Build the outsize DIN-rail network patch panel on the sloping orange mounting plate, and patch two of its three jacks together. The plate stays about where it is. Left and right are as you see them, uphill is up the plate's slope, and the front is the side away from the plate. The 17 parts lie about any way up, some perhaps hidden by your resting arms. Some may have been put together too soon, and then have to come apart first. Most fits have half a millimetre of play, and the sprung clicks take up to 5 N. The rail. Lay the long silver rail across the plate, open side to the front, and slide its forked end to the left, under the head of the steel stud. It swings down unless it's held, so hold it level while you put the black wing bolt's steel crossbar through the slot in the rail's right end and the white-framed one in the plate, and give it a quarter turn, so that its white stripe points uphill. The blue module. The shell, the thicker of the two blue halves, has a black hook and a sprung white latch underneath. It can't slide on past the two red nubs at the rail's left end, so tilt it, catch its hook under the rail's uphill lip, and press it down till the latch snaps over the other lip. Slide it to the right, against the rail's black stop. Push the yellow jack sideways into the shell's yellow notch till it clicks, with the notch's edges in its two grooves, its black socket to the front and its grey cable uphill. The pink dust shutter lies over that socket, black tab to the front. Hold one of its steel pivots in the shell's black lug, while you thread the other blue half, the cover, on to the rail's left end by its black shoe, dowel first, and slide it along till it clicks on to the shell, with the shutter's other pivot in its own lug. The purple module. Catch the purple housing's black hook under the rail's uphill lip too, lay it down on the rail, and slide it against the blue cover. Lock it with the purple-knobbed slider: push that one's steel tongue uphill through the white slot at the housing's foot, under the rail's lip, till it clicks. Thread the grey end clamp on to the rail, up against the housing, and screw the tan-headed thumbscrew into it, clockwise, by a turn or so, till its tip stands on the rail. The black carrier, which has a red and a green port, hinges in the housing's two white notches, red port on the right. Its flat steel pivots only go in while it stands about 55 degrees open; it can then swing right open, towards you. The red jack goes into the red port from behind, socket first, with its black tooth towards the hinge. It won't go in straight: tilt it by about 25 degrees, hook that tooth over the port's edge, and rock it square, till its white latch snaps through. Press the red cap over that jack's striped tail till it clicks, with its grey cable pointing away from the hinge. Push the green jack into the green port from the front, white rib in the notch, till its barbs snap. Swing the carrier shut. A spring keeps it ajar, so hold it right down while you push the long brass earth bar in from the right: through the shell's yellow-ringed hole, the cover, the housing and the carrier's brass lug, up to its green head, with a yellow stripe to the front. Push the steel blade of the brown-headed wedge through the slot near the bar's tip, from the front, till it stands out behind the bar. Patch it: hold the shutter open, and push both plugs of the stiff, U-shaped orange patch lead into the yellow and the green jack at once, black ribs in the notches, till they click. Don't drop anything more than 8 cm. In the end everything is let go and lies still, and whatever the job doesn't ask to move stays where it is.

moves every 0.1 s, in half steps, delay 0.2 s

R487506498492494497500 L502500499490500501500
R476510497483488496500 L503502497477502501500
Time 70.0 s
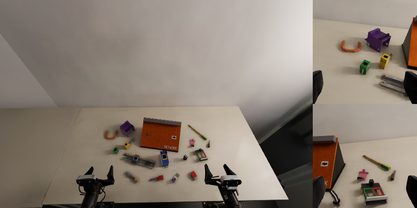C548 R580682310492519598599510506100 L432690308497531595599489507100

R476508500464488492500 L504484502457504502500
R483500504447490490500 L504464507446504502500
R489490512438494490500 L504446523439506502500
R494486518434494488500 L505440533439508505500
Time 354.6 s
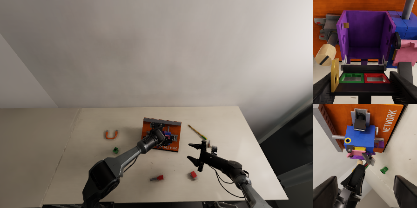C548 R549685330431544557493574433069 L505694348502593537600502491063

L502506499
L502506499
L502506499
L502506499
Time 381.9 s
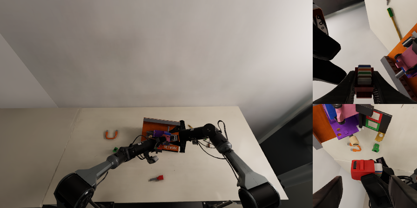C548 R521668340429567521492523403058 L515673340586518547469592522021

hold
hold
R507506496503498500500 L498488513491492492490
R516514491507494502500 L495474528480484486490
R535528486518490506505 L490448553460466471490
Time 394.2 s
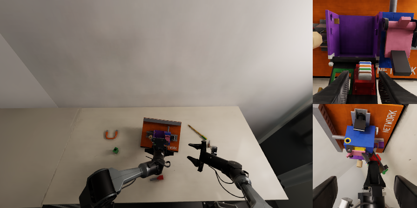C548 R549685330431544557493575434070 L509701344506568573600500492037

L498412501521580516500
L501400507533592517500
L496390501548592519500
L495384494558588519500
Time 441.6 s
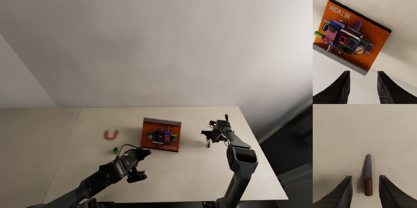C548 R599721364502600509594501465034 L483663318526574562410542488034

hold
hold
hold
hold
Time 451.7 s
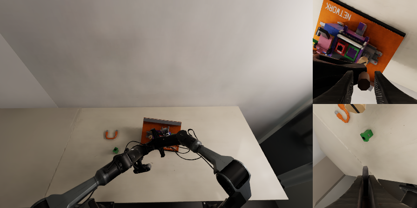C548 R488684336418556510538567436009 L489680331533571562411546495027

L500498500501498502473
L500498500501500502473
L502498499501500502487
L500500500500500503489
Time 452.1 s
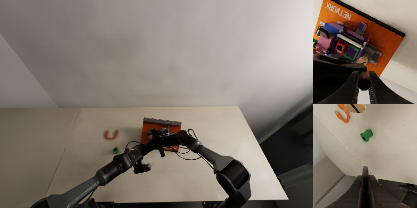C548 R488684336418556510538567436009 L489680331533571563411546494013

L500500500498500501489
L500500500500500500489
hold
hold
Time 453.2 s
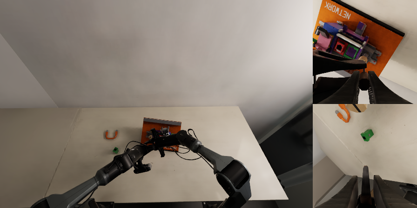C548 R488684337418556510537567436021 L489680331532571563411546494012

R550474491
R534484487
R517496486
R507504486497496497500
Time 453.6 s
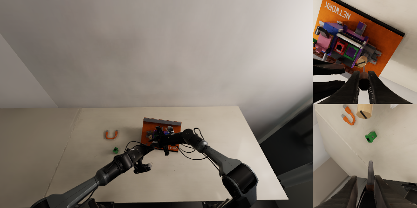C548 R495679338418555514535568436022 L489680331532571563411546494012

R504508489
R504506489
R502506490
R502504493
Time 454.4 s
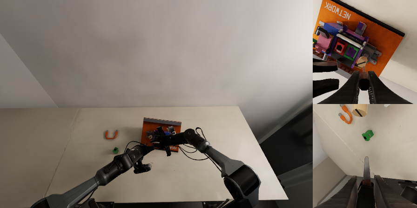C548 R496679336418556512537567435022 L489680331532571563411546494012

hold
R516506510509498489500 L502492509495490491490
R531514518519496479500 L507486518490480482490
R569518544539494459500 L516470534480458462490
R597518570557492441500 L520460548469438445490
R625502596569494430505 L524470559461426433490
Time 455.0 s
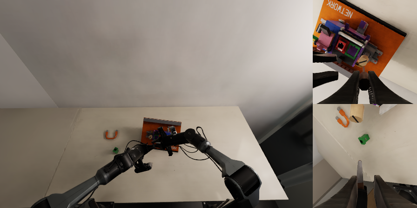C548 R500681337422561512543567439022 L490679333533570563414550490012

R639486610575496425505 L524486561457422429490
R644462616577498426500 L522516563457424429490
R642444616575500428500 L520534567460424429490
R639432613573500429500 L522542565468438441490
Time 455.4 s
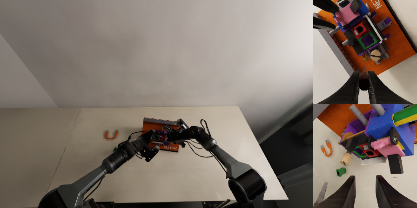C548 R519683349448579532571561465026 L493675343533570563446568452012

R636424610573498429500 L523542564477450451490
R625428603574488426506 L522532550488470471490
R612432596573480422506 L517522538494484481490
R587440583568468420505 L511506522499492490490
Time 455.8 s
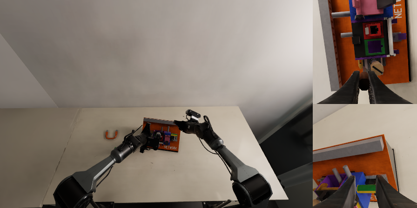C548 R543675366479576561592536486028 L496683352532572561484568428012

R567446572563460420500 L507496515501494492490
R539464548555454435500 L505492509500496494490
R517480533548450451500 L505490509500496494490
R479486510546442474500 L504492507
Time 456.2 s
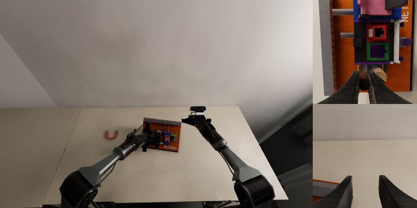C548 R559668379496556583600495507033 L497686355532572561490567426012

R449482496547432491500 L504492507
R434496475541424480500 L502494506
R431514459538422465500 L501496504
R432544440530418446500
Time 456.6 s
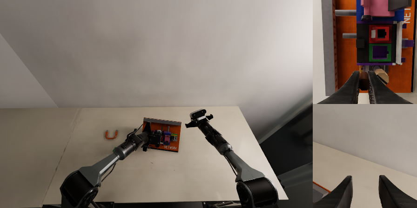C548 R559668381477538590591476533033 L497686356532571562492567427012

R433566425526414435500
R436584407520410438500
R439598395514408443500
R440594406508420457500
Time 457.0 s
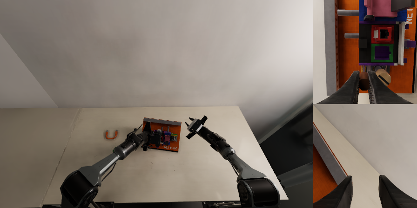C548 R550675371450536579558447561033 L497685356533571562493568427012

R444586422502434469500
R452560457501458486500
R460540484499476496500
R472522495498488501500
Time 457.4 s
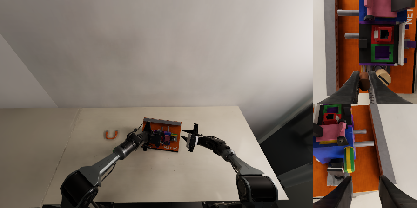C548 R543689357432547556515434573033 L498685356533571562493568427012

R479510497498494504500
R484500500500496506500
R487500500500496506500
R487500500498496504500
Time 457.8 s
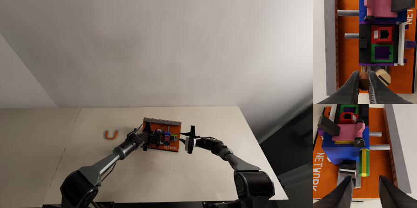C548 R541693356430549552508433574033 L498685356533571562493567427012

R487500500498498504500
R489498499
R493496501
R496498501
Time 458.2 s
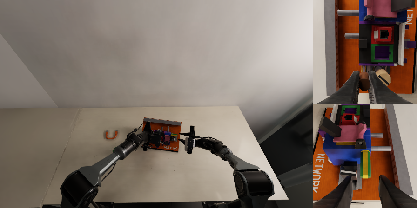C548 R540693356430549551508434574033 L498685356533571562493567427012

hold
hold
hold
hold
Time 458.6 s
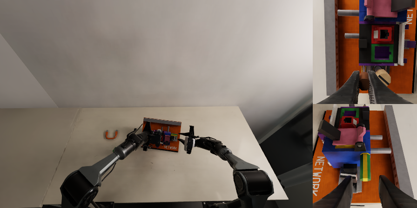C548 R539693356429548551509434575033 L498685356533571562493567427012

R492506507
R483510514
R485510513
R488512513
R490514513
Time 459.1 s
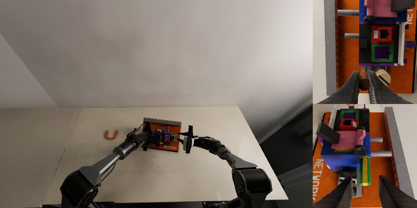C548 R537693357428548550509434575033 L498685356533571562493567427012

R490514516
R495512512
R496510511502502499500
R496510511
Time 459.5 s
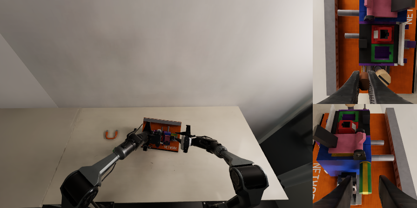C548 R534695358428547550509434575033 L498685356533571562493567427012

R495512512
R492512512
R495510510
R500506506
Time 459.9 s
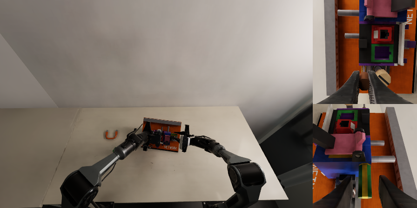C548 R533696360427547550509434574033 L498685356533571562493567427012

R504504505
R505504503502502496467
R505504503502502496467
R505504503502502496481
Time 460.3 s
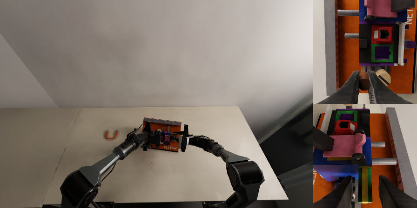C548 R532697360427546550509434574027 L498685356533571562493567427012

R505504503500502497486
R505504503500502497486
R504504502500502497486
R504504502
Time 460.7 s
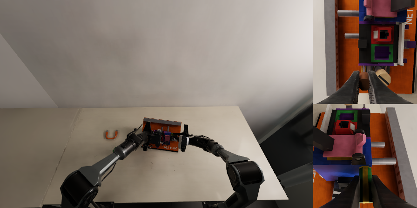C548 R532697360427546551509433574016 L498685356533571562493567427012

R504504502
R503504500
hold
L500502503
L500506503
L501508504502498499490
L501508504
L498510504
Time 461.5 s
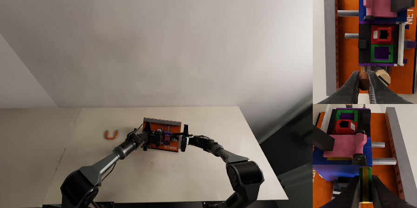C548 R532697361428547551509433574016 L498685356533571562493568427012

L498510501
L498510501
L499512498
L499512498
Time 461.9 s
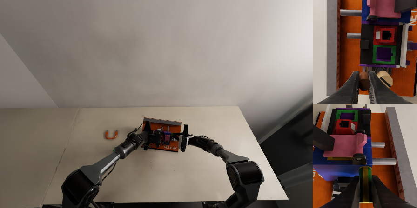C548 R532697361428547551509433574016 L498686357533570563496568427012

L499512498
L499512498
L499512498
L497512497
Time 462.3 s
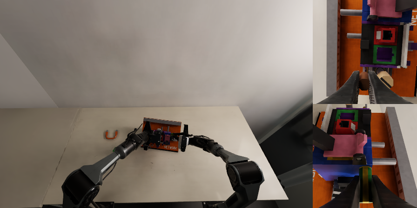C548 R532697361428547551509433574016 L498686358533570563496568427013

L497512497
L497510497
L497508497
L497508497
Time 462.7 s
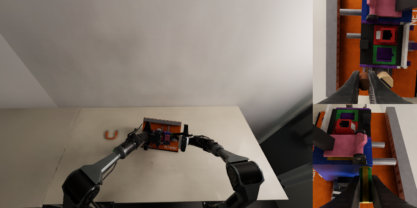C548 R532697361428547551509433574016 L498686358533570563496568427013

L497508497
L497508497
L499508498
L499506498
L499506498
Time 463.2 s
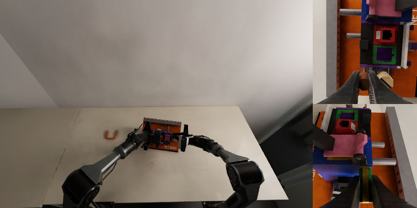C548 R532697361428547551509433574016 L498686358533570564495569428013

L499506498
L499506498
L499506498
L499506498
L497506500
L499504498
L499504498
L499504498
L499504498
L499504498
L499504498
L499504498
L499504498
L499504496
L499506496
L498506494
L498506494
L498506494
L496506495
L496506495
L497506497
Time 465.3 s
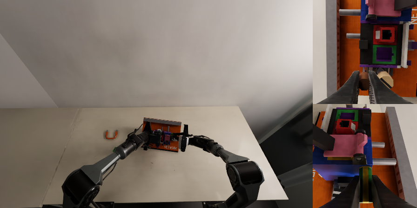C548 R532697361428547551509433574016 L498686358533569564494569428013

L497506497
L496506495
L497506497
L497506497
L497504497
L497506497
L497506497
L497504497
L496506495497500500490
L496508493
L498506494
L499504496
L499502496
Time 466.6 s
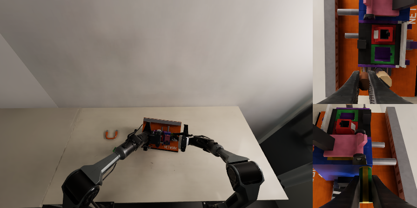C548 R532697361428547551509433574016 L498687357533570564494569428012

L499502496
L499502496
L499502496
L499502496
hold
L498500501
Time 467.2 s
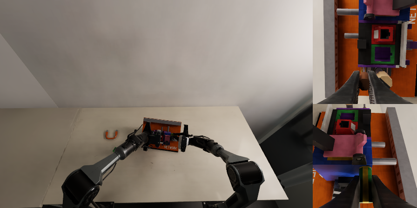C548 R532697360428547551508433574016 L498687357534569564494569428012

L500500506
L501498507497500500490
L503498510
L503498510
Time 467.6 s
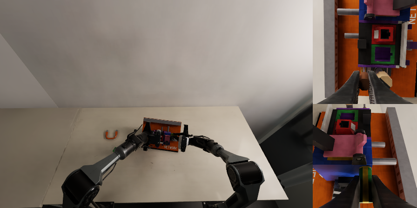C548 R532697360428547551508433574016 L498687357534569563494569428012

L502496506
L501494504
L501494504
L503494503
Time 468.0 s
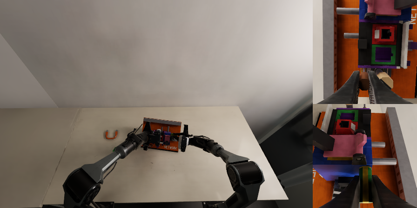C548 R532697360428547551508433574016 L498688358534570563494568427012

L503494503
L503494503
L501494504
L501494504
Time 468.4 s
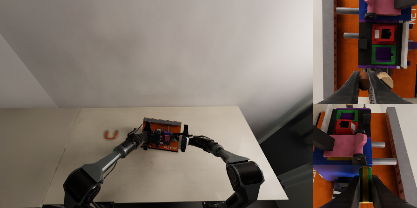C548 R532697360428547551508433574016 L498688358534571562494568426012

L501494502
L501494502
L501496502
L501496502
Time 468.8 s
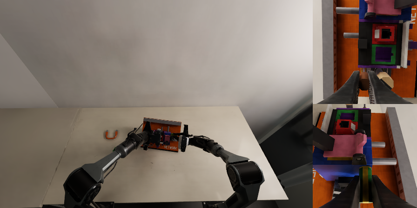C548 R532697360428547551508433574016 L498688358533571562494567426012

L501496502
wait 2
L504500502
L505502503
L504506507
L503508513
L503510513
L502512514
L503512513
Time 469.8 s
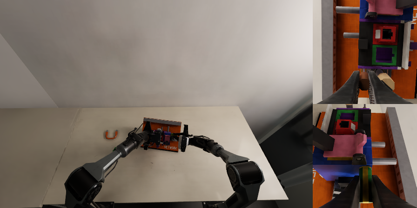C548 R532697360428547551508433574016 L498689359533571562495567426012

L503512513
L505508509
L505504506
L504502505
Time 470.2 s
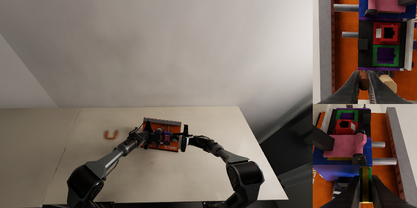C548 R532697360428547551508433574016 L498690361533572562494567426012

L504502505
L503500503
L503500503
L503500503
L504500502
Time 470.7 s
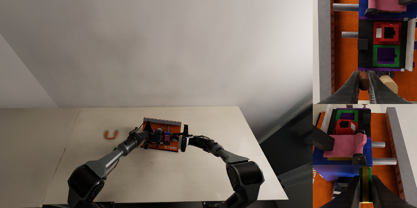C548 R532697360428547551508433574016 L498691361533572562494567426012

hold
hold
R500500500500500500515 L501498502502498499514
R500500500500500500515 L501498502502498499514
R500498500500500500513 L500498503502498499511
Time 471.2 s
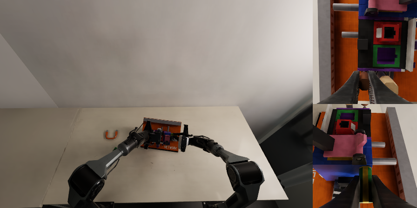C548 R532697360428547551508433574017 L498691361533571562494567426013

R495486497
R493484498503496503500
R495484497503496503500
R493484498504496502500
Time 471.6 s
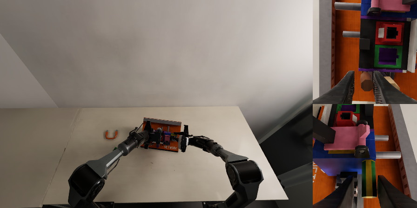C548 R533699361430549551509434575030 L498691362533571562496567426024

R494486500
R497488500
R497492500
R498494501
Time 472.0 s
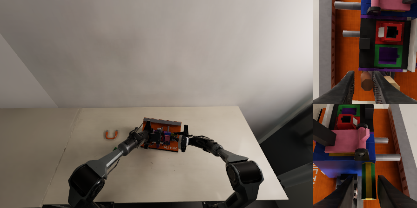C548 R532698361429549551508434575030 L498691362533571562496567426024

hold
hold
hold
hold
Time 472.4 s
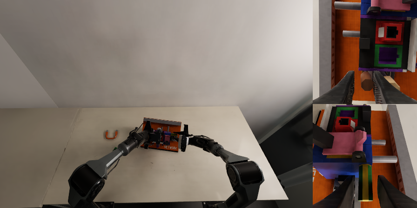C548 R532697361428548551508433574030 L498691362533571562496567426024

R506498495 L498490491
R513494491 L494482484
R530484477 L475472474498500504500
R542480464500498500500 L456462470497498508500
R549480437515488495522 L412480483487498525509
R547480420529476491522 L377498501480498538509
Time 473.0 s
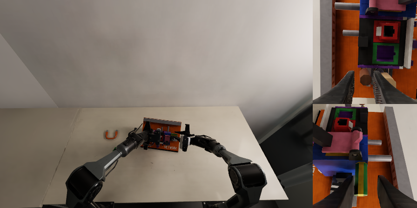C548 R535694360428547552507431572030 L497689359532572562495567426025

R540480405549466484529 L342514509469500547514
R533480398561462482519 L329516504463502545510
R521484416554470486510 L331534487454508539514
R512490437542478490500 L337552473448512534510
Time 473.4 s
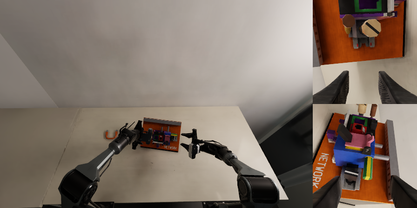C548 R542689348424541551496419559065 L477691358515584552482555418040

R504496465522490495500 L349568453443518525507
R503502482509496498500 L358572442441520517500
R501506492 L388570443447518506500
R502506496 L415570447456516498500
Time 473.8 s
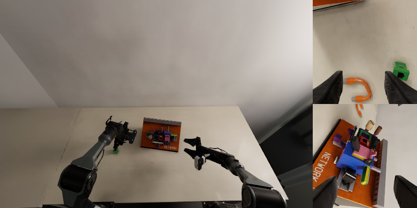C548 R544686339420534550485409537070 L453698354501595530471529409052

R502508496 L452554462473510497500
R502508496 L478542477485506497500
R502506496 L492522491493502498500
R500504497 L500510500
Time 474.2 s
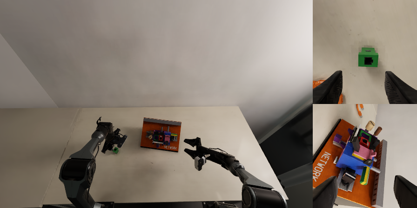C548 R544686338420533550484408536070 L436711346500600505463504407053

hold
hold
hold
hold
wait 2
